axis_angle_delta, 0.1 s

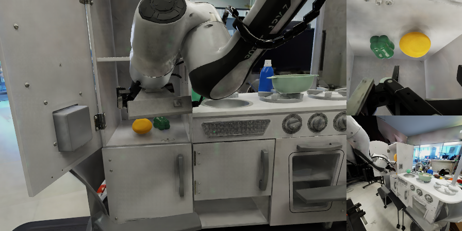R 840 290 101, 79 -2 -61, 1 100 -1, 75. Camera 207 406 231, 92 -30 -24, -32 -95 -4

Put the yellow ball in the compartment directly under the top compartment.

position: -6.3 -1.8 3.4; rotation: 0.30 0.89 -0.34 1.9
